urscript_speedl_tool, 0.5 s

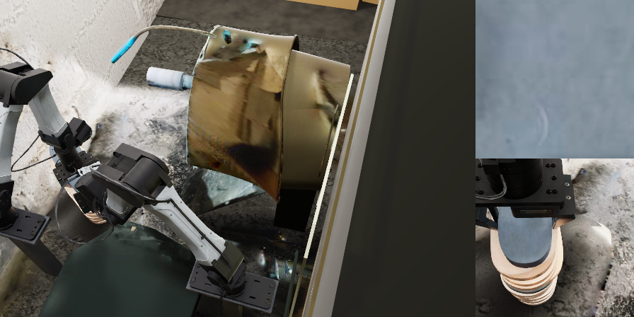R -406 1091 657, -43 57 70, 84 -3 54, 97. L -521 1221 765, -3 100 5, 82 0 57, 83. Camera 1410, 0 82 57, 100 0 0

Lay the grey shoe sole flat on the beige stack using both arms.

speedl(in_tool([0.000, 0.000, -0.001, 0.00, 0.00, 0.00]), a=5) # right
rq_move(0) # right
speedl(in_tool([-0.001, 0.000, -0.004, -0.01, 0.00, 0.00]), a=5) # left
rq_move(1) # left
